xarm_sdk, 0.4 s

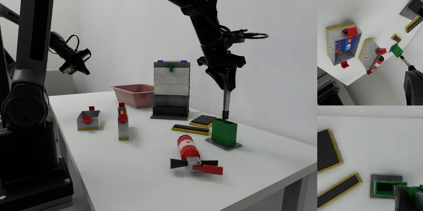R 459 -350 173, 50 -3 -86, -5 -100 0, 20. L 221 166 187, 38 -73 -57, 82 -3 57, 0. Camera -6 -723 243, 53 82 -22, 84 -55 0
right.set_servo_cartesian([459.4, -349.8, 172.5, 179.8, -30.3, -2.8])
right.set_gripper_position(168)
left.set_servo_cartesian([221.3, 165.6, 187.1, 135.0, 35.8, 57.8])
left.set_gripper_position(0)

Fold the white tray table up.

right.set_servo_cartesian([458.7, -350.0, 152.9, 180.1, -31.5, -3.1])
right.set_gripper_position(0)
left.set_servo_cartesian([221.3, 165.7, 186.8, 135.0, 35.8, 57.6])
